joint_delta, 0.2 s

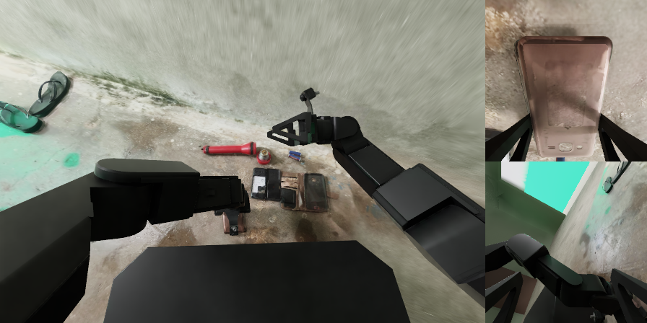R joints -27 20 36 -56 -111 46 68, 550 -65 333, -1 100 0, 50 0 -87, 95. L joints 42 -5 -105 51 -64 -47 22, 451 55 27, 0 2 -100, -7 100 2, 68. Torso joints 323. Base. Camera 222 22 766, 49 -1 -87, -3 -100 -1

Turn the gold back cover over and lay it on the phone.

R500500500500500500500501 L498504500494500502501493
